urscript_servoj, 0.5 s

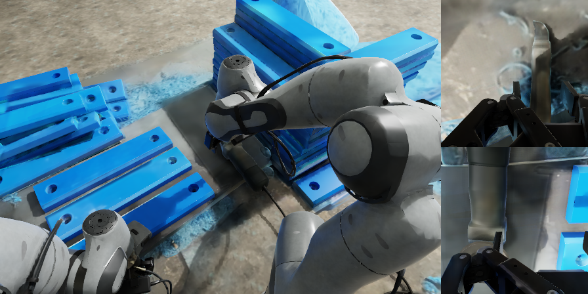R joints 51 -20 -64 -142 -23 137 -1, 473 -364 166, 11 3 -99, -12 99 1, 87. L joints -29 1 -9 -163 -1 164 -19, 280 47 4, -1 1 -100, 31 95 0, 49. Camera -110 -20 939, 57 -32 -76, -49 -87 0
servoj([0.8953, -0.3408, -1.1136, -2.4860, -0.3944, 2.3955, -0.0248]) # right
rq_move(2) # right
servoj([-0.5098, 0.0220, -0.1618, -2.8504, -0.0160, 2.8595, -0.3234]) # left
rq_move(113) # left

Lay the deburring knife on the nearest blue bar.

rq_move(1) # right
servoj([-0.5052, 0.0477, -0.1620, -2.8471, -0.0036, 2.8819, -0.3375]) # left
rq_move(244) # left
